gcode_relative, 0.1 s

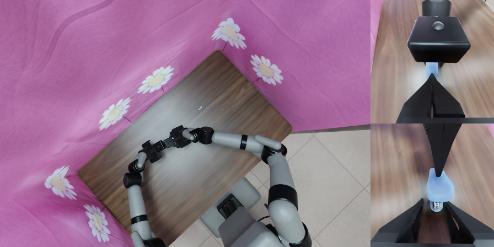R 483 -36 13, 14 60 -79, 97 -24 -1, 44. L 500 12 69, -15 -70 -70, -98 21 0, 0. Camera 447 -86 1205, 5 -5 -100, -67 -75 0

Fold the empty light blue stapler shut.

T1 G91 G1 X-3.6 Y-12.1 Z3.2 A-2.3 B0.5 C0.7 S46.1
